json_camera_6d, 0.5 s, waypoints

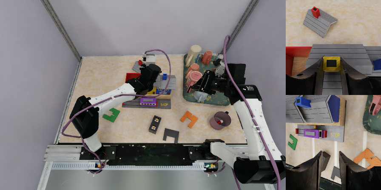R 270 -41 720, -38 -25 89, 86 26 44, 28. L 32 -128 827, 7 -61 79, 100 3 -6, 24. Camera 863, -3 -50 -87
{"right": {"position": [0.270, -0.041, 0.720], "rotation": [0.344, -0.931, -0.119, 0.859, 0.261, 0.441], "gripper": 0.028}, "left": {"position": [0.032, -0.128, 0.827], "rotation": [-0.019, -0.792, -0.610, 0.998, 0.026, -0.065], "gripper": 0.024}}

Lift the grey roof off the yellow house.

{"right": {"position": [0.270, -0.041, 0.720], "rotation": [0.344, -0.931, -0.119, 0.859, 0.261, 0.441], "gripper": 0.028}, "left": {"position": [0.019, -0.180, 0.722], "rotation": [-0.156, -0.687, -0.710, 0.982, -0.032, -0.185], "gripper": 0.000}}
